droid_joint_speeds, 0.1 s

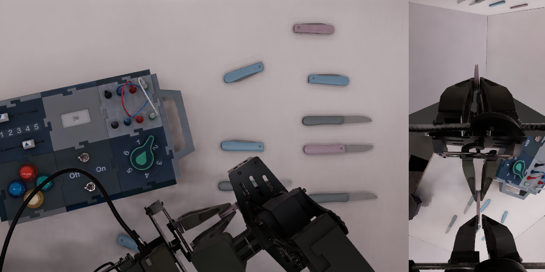R joints 32 -14 29 -2 70 -87, 250 -140 246, 8 5 -100, 86 51 10, 7. L joints -60 23 53 0 -76 0, 234 -109 197, 50 -86 0, 86 50 -2, 9. Camera 301 -4 844, 8 -11 -99, -4 -99 11

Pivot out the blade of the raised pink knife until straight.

[-0.02, 0.07, -0.02, 0.03, 0.01, -0.05, 0.92, 0.01, -0.03, 0.00, 0.02, 0.02, -0.05, 1.00]
